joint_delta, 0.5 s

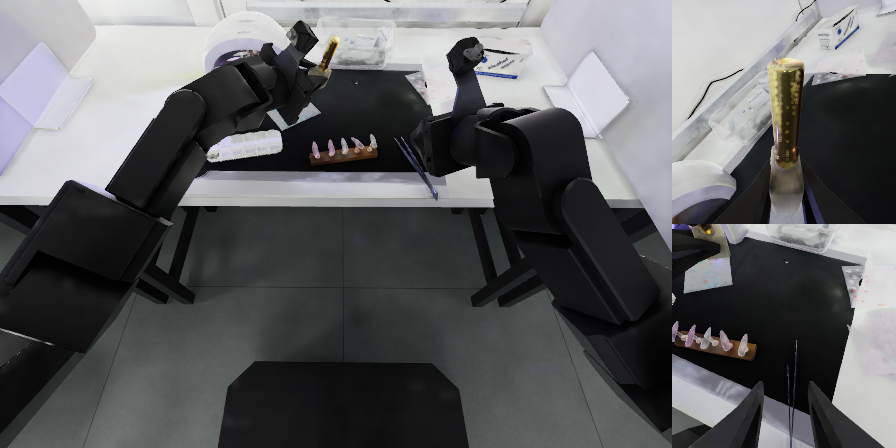R joints -23 23 34 -121 -23 -23 74, 551 -107 78, 73 30 -62, 38 -92 0, 35. L joints 36 -21 -31 86 14 -26 -26, 689 59 79, 73 -63 -28, -68 -59 -44, 20. Torso joints 140. Base. Camera 219 24 390, 50 0 -86, 1 -100 1

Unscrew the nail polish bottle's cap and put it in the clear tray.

R314479567575370536597501 L500500500500500500500488 B500500500
